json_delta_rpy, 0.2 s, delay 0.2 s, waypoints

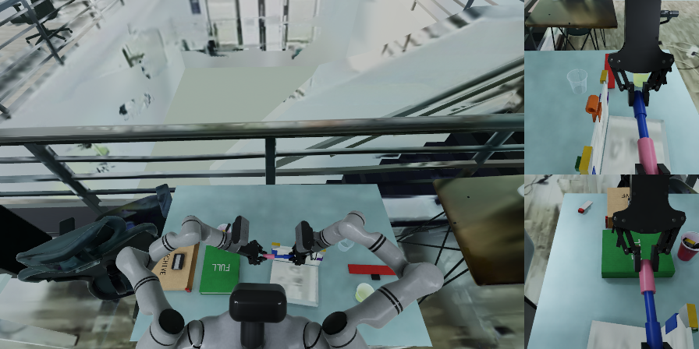R 280 -130 281, 0 50 -86, 100 0 1, 16. L 280 -18 285, 0 -69 -72, -100 0 0, 18. Camera -72 -48 1233, 62 4 -78, 2 -100 -3

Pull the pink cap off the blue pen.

{"right": {"position": {"x": -0.6, "y": -3.9, "z": -0.2}, "rotation": {"roll": -0.8, "pitch": 0.3, "yaw": 0.2}, "grip": 0.00}, "left": {"position": {"x": -0.5, "y": 0.1, "z": -1.0}, "grip": 0.00}}
